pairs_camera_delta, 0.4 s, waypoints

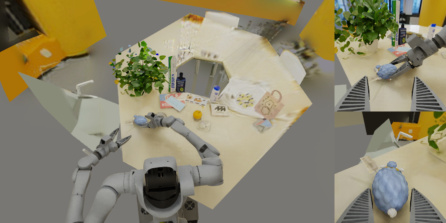R -199 80 1451, -70 2 72, 45 -77 45, 88. L -306 153 1236, 46 -45 77, 87 42 -27, 99. Camera 1325, -2 -51 -86

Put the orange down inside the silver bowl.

R: position x=+55 y=-19 z=-61 rotation rx=+0.3 ry=+0.7 rz=+1.3 grip=+1 | L: rotation rx=+0.0 ry=-0.1 rz=+0.0 grip=+2
